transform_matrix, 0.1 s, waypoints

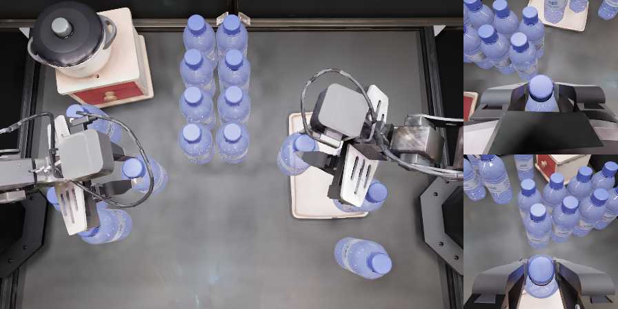R 111 -106 201, 22 65 -73, 95 -32 1, 28. L 78 149 187, 18 -63 -76, -96 -26 0, 28. Camera 6 -6 688, 18 1 -98, -1 -100 -1
right matrix: 0.227 0.948 0.224 0.111 0.693 -0.319 0.647 -0.106 0.684 0.008 -0.729 0.201; gripper: 0.028
left matrix: 0.198 -0.964 0.176 0.078 -0.730 -0.265 -0.630 0.149 0.654 -0.004 -0.757 0.187; gripper: 0.028

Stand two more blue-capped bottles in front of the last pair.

right matrix: 0.202 0.957 0.209 0.082 0.676 -0.291 0.677 -0.072 0.708 0.004 -0.706 0.213; gripper: 0.000
left matrix: 0.197 -0.962 0.188 0.072 -0.702 -0.272 -0.657 0.111 0.684 -0.002 -0.730 0.200; gripper: 0.000
